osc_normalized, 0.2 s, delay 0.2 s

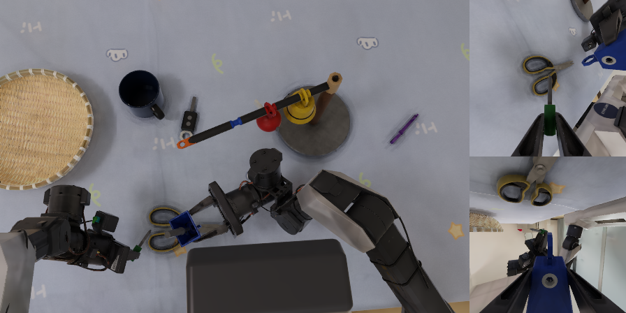R 244 108 127, -40 91 10, -91 -40 0, 44. L 204 236 87, -12 -52 -85, -40 -76 52, 13. Camera 168 32 1002, 23 -2 -97, -8 -100 0

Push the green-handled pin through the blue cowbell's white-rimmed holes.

[0.000, 0.000, 0.001, -0.001, 0.001, 0.000, 1.00, 0.002, -0.044, 0.025, -0.167, 0.054, -0.125, 1.00]
